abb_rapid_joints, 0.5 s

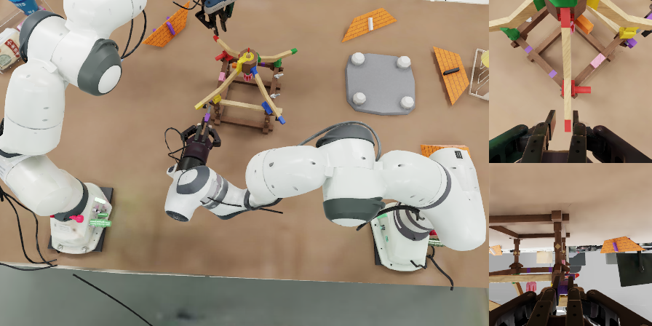R joints 91 52 -4 -83 -73 98 -45, 275 132 136, 96 -12 -26, 13 99 0, 14. L joints -41 36 13 -73 -21 103 119, 570 106 236, -20 -15 -97, -61 79 0, 27. Camera -262 -6 1205, 35 0 -94, 5 -100 2
T_ROB_R: MoveAbsJ [90.8,51.9,-3.7,-83.3,-73.3,98.2,-44.9], vmax, fine, tool0;
T_ROB_R: g_MoveTo 13.6;
T_ROB_L: MoveAbsJ [-40.8,36.3,12.6,-73.0,-20.8,103.0,118.7], vmax, fine, tool0;
T_ROB_L: g_MoveTo 26.9;

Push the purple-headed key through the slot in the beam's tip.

T_ROB_R: MoveAbsJ [90.5,53.3,-3.6,-81.7,-73.6,97.4,-45.4], vmax, fine, tool0;
T_ROB_R: g_MoveTo 0.0;
T_ROB_L: MoveAbsJ [-41.0,36.3,12.1,-75.4,-20.8,105.5,118.8], vmax, fine, tool0;
